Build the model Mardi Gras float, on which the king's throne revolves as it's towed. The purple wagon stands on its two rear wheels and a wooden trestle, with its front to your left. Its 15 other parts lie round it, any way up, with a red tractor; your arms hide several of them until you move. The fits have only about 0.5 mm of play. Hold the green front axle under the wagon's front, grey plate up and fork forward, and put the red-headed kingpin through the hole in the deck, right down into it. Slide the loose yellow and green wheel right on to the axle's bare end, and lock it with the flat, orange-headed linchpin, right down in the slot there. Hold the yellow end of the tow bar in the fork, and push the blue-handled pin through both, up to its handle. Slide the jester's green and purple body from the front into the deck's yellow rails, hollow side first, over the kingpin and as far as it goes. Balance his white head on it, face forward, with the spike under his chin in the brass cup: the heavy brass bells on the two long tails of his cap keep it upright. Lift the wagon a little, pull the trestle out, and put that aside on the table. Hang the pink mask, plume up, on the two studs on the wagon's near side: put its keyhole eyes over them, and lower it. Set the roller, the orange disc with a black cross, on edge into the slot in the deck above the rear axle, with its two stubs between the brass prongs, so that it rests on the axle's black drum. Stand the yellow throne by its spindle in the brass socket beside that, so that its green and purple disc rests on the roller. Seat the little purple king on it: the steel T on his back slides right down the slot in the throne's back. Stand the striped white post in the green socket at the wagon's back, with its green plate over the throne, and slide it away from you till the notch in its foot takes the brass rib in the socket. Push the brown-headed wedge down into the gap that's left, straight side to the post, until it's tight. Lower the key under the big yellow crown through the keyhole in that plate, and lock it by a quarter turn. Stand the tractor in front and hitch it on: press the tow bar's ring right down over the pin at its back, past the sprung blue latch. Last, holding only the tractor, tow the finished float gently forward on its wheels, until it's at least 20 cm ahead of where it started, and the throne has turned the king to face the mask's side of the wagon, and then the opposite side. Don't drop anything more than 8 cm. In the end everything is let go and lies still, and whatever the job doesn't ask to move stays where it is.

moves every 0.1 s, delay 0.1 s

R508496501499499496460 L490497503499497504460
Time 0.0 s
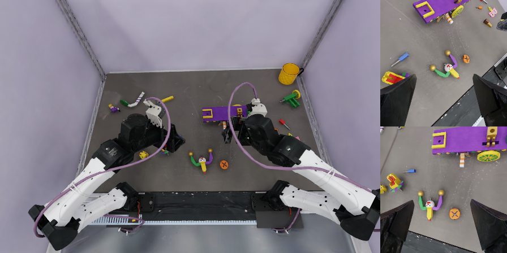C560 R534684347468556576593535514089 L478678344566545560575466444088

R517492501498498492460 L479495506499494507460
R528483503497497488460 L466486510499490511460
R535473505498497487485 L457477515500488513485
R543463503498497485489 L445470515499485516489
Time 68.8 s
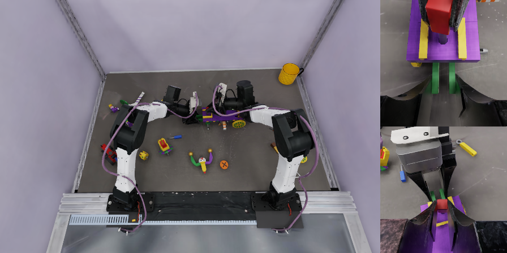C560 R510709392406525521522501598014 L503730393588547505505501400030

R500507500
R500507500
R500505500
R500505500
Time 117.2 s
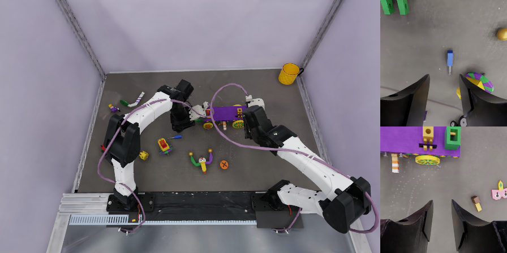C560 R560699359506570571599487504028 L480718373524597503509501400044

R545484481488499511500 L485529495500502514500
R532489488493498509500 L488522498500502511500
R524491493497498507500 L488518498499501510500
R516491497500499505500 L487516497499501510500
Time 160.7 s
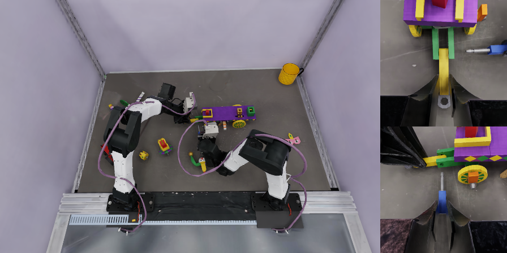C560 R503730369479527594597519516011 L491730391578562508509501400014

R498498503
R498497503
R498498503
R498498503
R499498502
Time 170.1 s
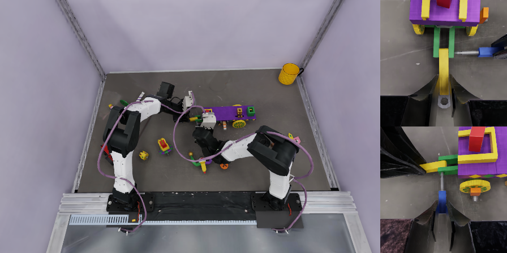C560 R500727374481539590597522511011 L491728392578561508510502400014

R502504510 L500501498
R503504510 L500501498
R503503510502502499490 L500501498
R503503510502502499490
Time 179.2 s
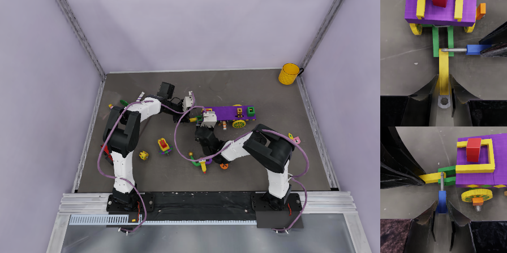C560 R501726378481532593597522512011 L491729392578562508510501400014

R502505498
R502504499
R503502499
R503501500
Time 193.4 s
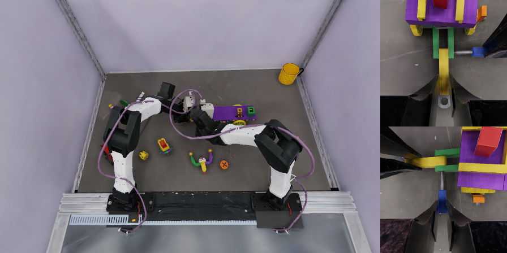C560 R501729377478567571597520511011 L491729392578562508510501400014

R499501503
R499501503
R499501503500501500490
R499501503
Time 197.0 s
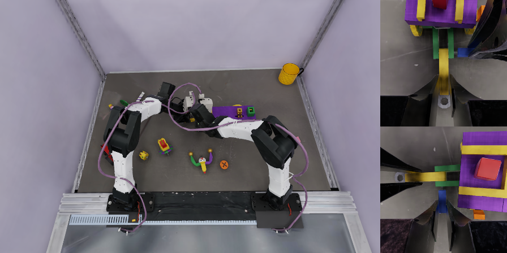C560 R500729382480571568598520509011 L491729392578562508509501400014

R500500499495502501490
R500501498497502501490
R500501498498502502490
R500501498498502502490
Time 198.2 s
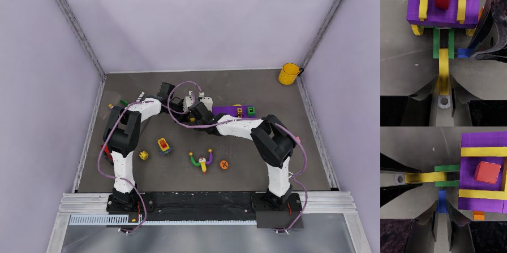C560 R500728382481573566598520506011 L491729392578561509511500401014

R501500498
R501500498
R501500498
R501500498
R501500498
R501500498
R501500498
R501500498
R501500498
R501500498
R501500498
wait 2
R502500499
R502500499
R502500499500500499516
R502500499500500499516
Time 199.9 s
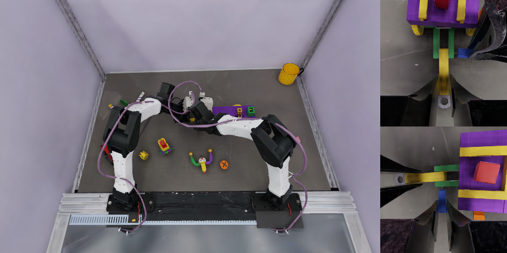C560 R500729382481573565598522505011 L491729392578561509510501401014

R502500500500500499515
R503498504 L499501502
R500495508504501501500 L499501503
R497494507504500502500 L499501503498497500490
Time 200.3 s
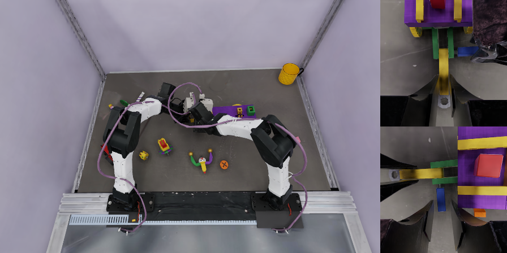C560 R501730380482576562598520504025 L491729391578562507508502400014

R496494506504500502500 L499501503498498500490
R496495506504500502500 L499501503498498500490
R496495505504500502500 L499501503
R496495505504500502500 L499501503
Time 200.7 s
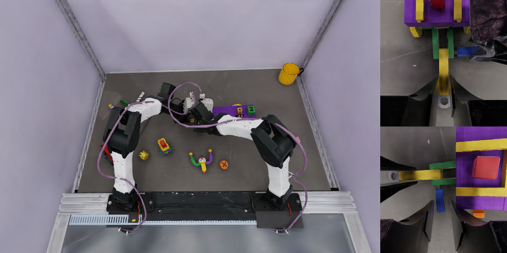C560 R501730380482576563598519504025 L491729391578562507508502400013

R496495505503500502500 L499501503
R497495505503500502500 L499501503
R497495505503500502500 L499500503
R497495505503500502500 L499500503
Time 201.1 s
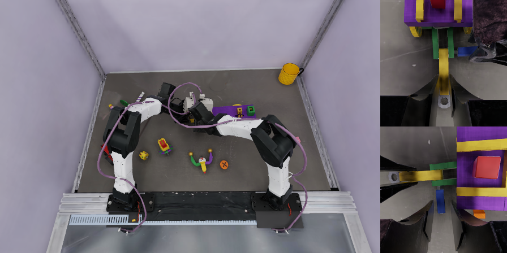C560 R501730380482575563598519505026 L491729391578562507509501400013

R497495504 L499501503
R497495503 L499501503
R498496503 L499501502
R498496502
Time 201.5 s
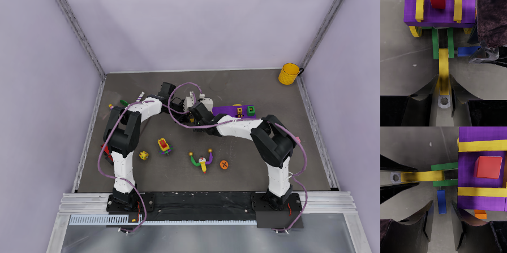C560 R500730381481574564598520505026 L491729391578562507509501400013

R499497501
R499497502
R499497501
R499497501
R499497501
R500498501
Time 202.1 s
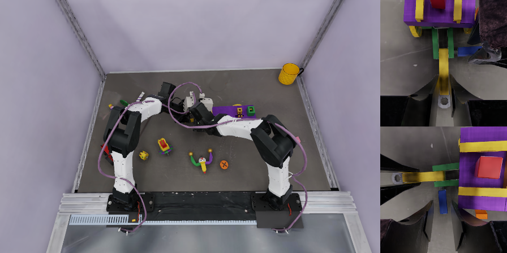C560 R500729381481574565598521505026 L491729391578562507509501400013

hold
hold
hold
hold
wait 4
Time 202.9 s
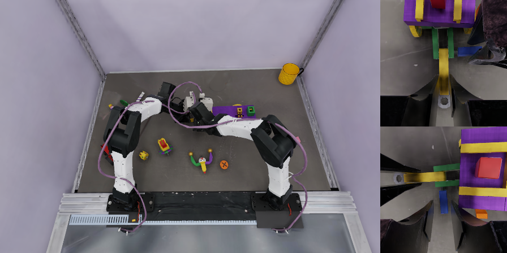C560 R500729382481573565598521505026 L491729392578562508509501400013

R499496504506501502500
R497492508513503504500
R497492508517503505500
R499493506518503505500
R500494505517503504500
R502497503516503503500
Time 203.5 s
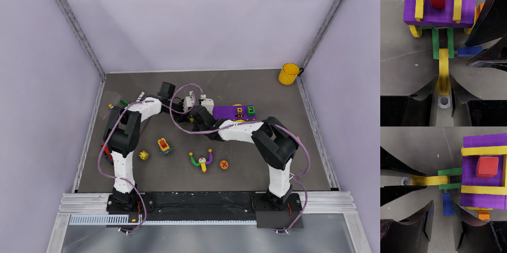C560 R499727383478564574597525507026 L491729392578562508509501400013

R503502497513502501500
R503506494512502501500
R503507491511501500500
R502510489511500500500
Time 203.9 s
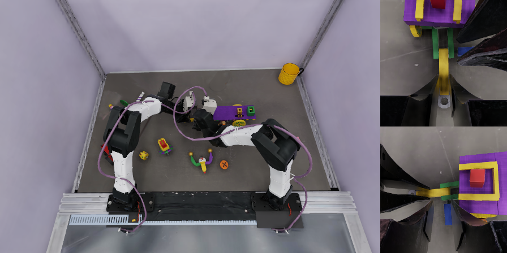C560 R499722387479546586595530507026 L491729392578562508509501400013

R502512488510500499500
R502513488510500499500
R502515489509500498500
R502519488509499497500
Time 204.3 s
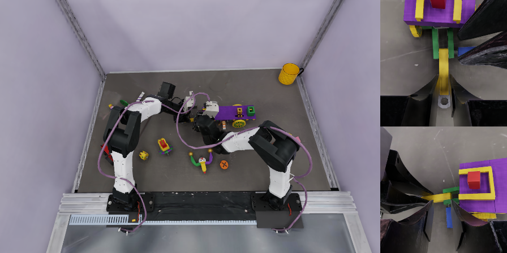C560 R500718387480531593594533510026 L491729392578562508509501400013

R503535485504498493500
R504551481499497489500
R503552481495497488500
R503546483494496489500
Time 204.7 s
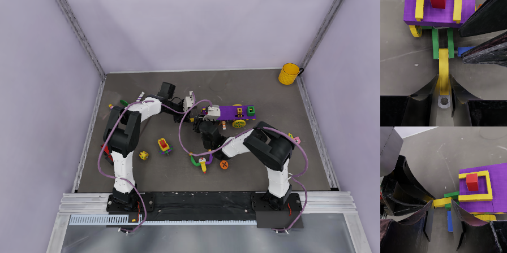C560 R500718386481519596594534511026 L491729392578562508509501400013

R502538485493496491500
R502537486493496491500
R502540485492496490500
R502541485491496490500
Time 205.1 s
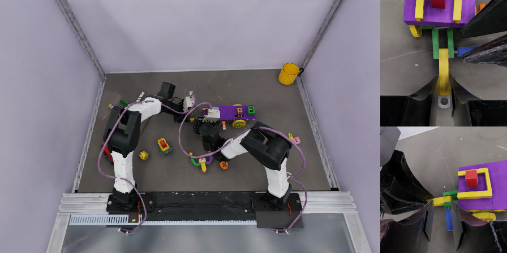C560 R500719386482517597594533511026 L491729392578562508509501400013

R502539486492496490500
R502528490493497493500
R502517495495498495500
R499506498497498498500
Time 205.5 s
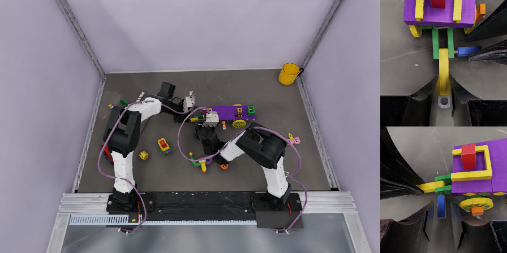C560 R502728382482525595596526512026 L491729392578562508509501400013

R498500500
R498498501
R498496501
R499495502
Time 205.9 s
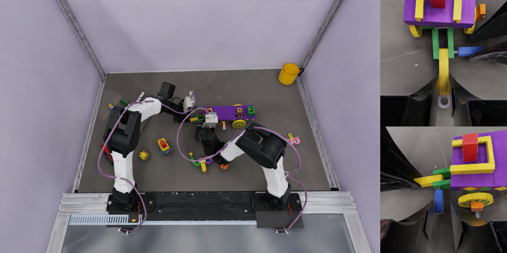C560 R502730381480528594596524513026 L491729392578562508509501400013

R499495502
R499494502
R499495502
R499495502
R499495502
R498494502502500502474
R496494502502500502474
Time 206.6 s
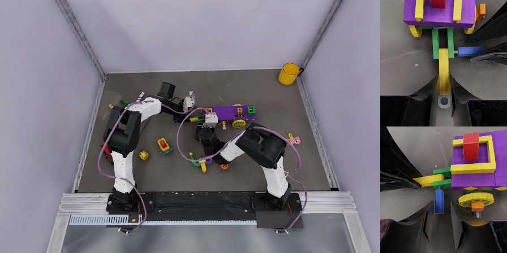C560 R501730381480528594596524513026 L491729392578562508509501400013

R495494502502500502483
R497495502502501501490
R498495503502501501490
R498495503502501501490
R498495503
R498495503
R498495503
R498495503
R498496503
R498496503
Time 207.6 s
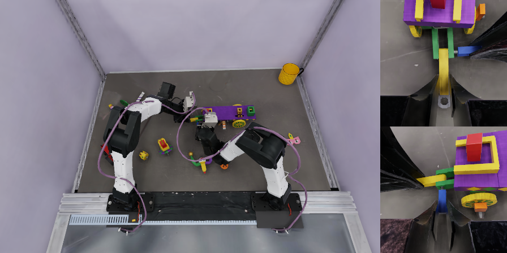C560 R501729381479528594596525514011 L491729392578562508509501400013

R498496502
R498496502
R498496501
R499496501
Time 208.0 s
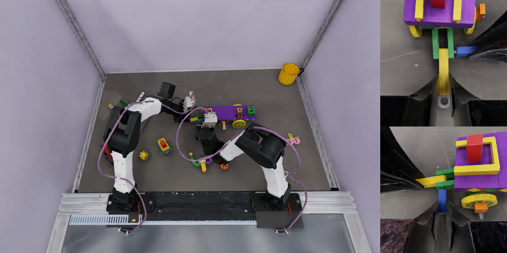C560 R500729382480527594596525513011 L491729392578562508509501400013

R499496501
R499496501
R499496501
R499496501
R499496501
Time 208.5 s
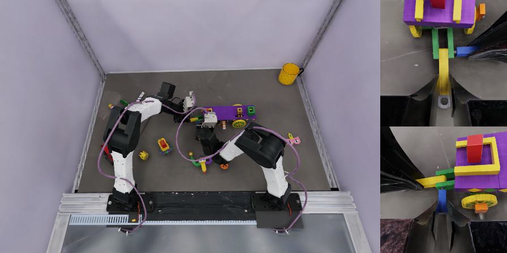C560 R500729382480527594596525513011 L491729392578562508509501400013

R499496501
R499496501
R499496503
R499496504
R499496506501501502490
R498496507
R498496508
R498496508
R498496507
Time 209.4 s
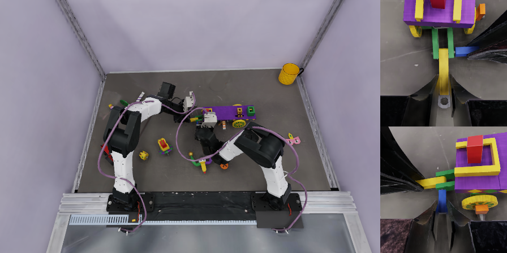C560 R500730382481527594596525513011 L491729392578562508509501400013

R497496506
R497496505
R498496505
R498496504
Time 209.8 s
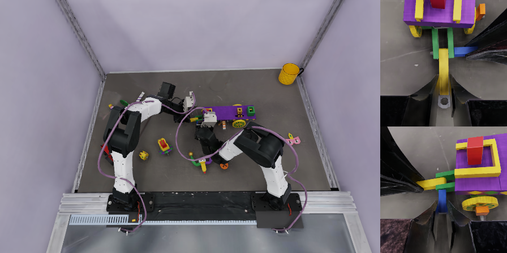C560 R500729383481526595596525512011 L491729392578562508509501400013

R498497504
R498497503
R498497503
R498497502
R498497502
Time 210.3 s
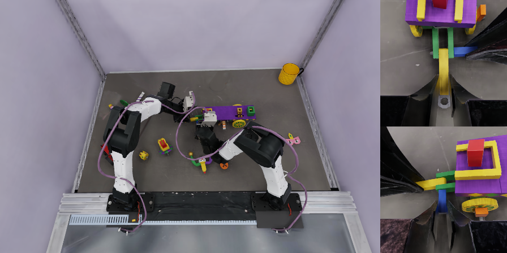C560 R500729383480526594596525513011 L491729392578562509509502400013

R498498501
R499498501
R499498501 L501500498
R499498501
R499498501
R499498501
R499498501
R499498501
R499498501
R499498501
R499495502501501501516 L499500501500500500515
R499493503501500502516 L498499503500499500515
R499494503501501501514 L498499502500499500514
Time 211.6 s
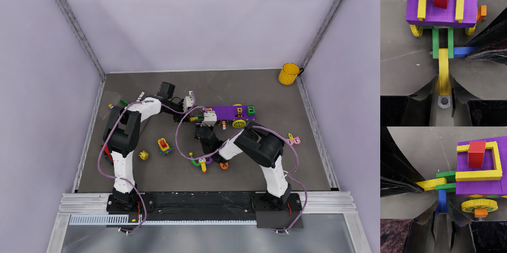C560 R499727385480524595595528513018 L491729391578563507509500400020

R507512493497500496500 L499496509503499499500
R512529479492499490500 L495492513505499498500
R514536473490499487500 L492489515506499498500
R515538469489499486500 L488484516507499497500
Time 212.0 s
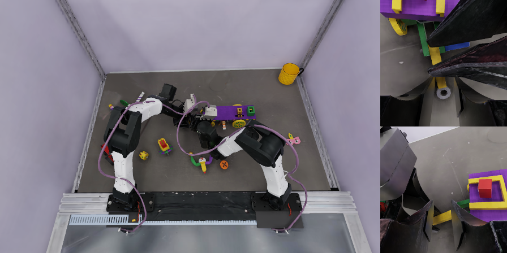C560 R496718390480513597592537514026 L490731386576565501508493401027

R517539467488499486500 L484479518508499497500
R519538464488499485500 L481467524508498497500
R521539463488500485500 L478456530508498498500
R523541462487500484500 L476441543509496500500
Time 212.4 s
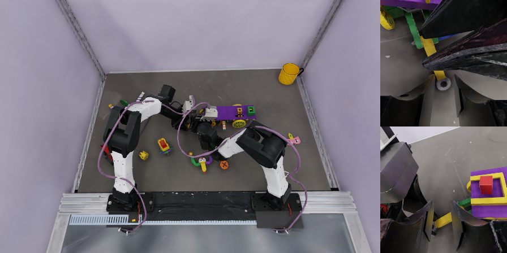C560 R496717388479513597591538515026 L488731383575566496507487401027

R524543461487500482500 L475434551508495502500
R527543462486500480500 L463440554505492509500
R530543463485500478500 L450456553500488515500
R535541466484501476500 L429484547494483526500
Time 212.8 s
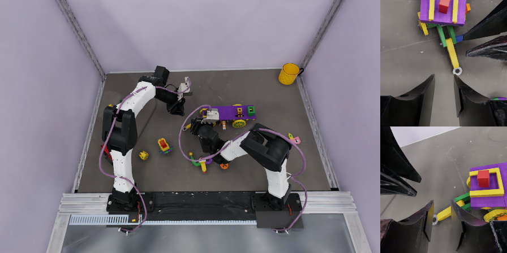C560 R497714383478513597591538516026 L484710395574567501510490401027

R538541468483501476500 L413503542491479533500
R540541468482501475500 L401520531490476539500
R543544468481501474500 L394530523490474543500
R545546468480501472500 L392535509489474545500
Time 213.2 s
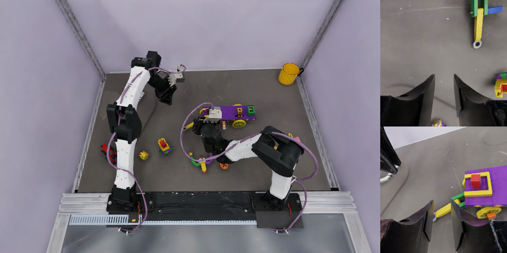C560 R500709380479515596592536515026 L465709405554584503528485405027

R547547467480501472500 L393535505491475545500
R551548468479502471500 L395531496492478545500
R553548467478502470500 L397525490492479545500
R556547466477501470500 L406521486493483542500
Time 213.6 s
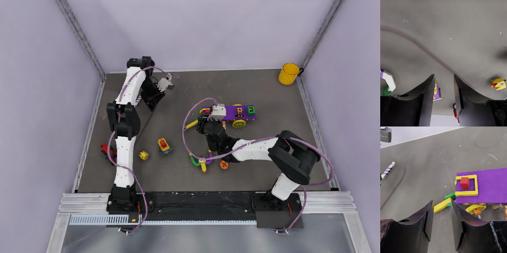C560 R506704378481520596594531512026 L441719401518598493551485415027

R558546464476500469500 L416513487495485538500
R561544462475500469500 L431509491497489531500
R562544460474499469500 L442504497500491526500
R564542457471499469500 L452502502503493520500
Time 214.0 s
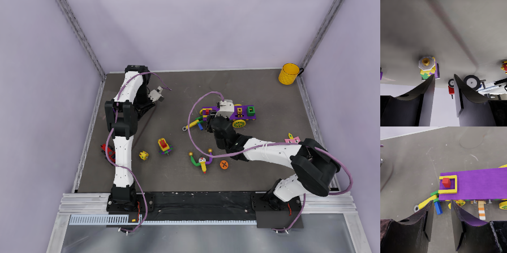C560 R516699376485528595597524508026 L424725392490597479563490423027

R567539455470498469500 L459503504504495516500
R571533454468497470500 L467503507505496512500
R574532451467497471500 L473501512507496508500
R574533451467496473500 L477499516509497507500
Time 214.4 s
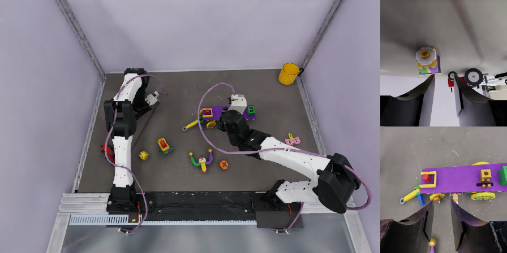C560 R530693372490539591599517504026 L418726389481595474565492425027

R571536451466496475500 L478499516509497506500
R566540452467495477500 L478499516509497506500
R561542454467495480500 L478499516509497506500
R554544454468494482500 L478499516509497506500
